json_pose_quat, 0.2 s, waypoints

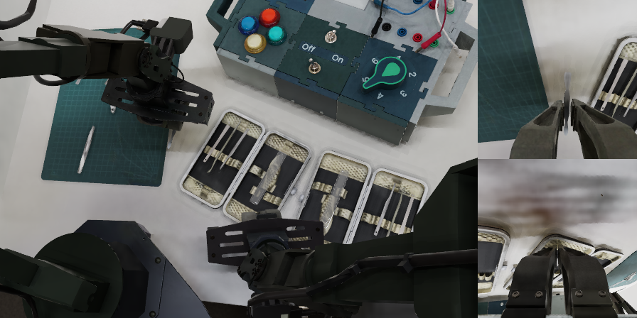R 112 107 16, 43 26 -86, -13 97 22, 0. L 250 236 60, -2 5 -100, -22 -97 -5, 5. Camera -4 -1 712, 28 19 -94, 5 -98 -18
{"right": {"position": [0.112, 0.107, 0.016], "rotation": [0.228, -0.037, 0.965, 0.125], "gripper": 0.000}, "left": {"position": [0.250, 0.236, 0.060], "rotation": [0.025, -0.993, 0.111, 0.012], "gripper": 0.005}}

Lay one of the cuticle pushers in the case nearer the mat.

{"right": {"position": [0.111, 0.101, 0.009], "rotation": [0.227, -0.039, 0.966, 0.116]}, "left": {"position": [0.236, 0.198, 0.057], "rotation": [0.028, -0.988, 0.147, 0.024], "gripper": 0.001}}
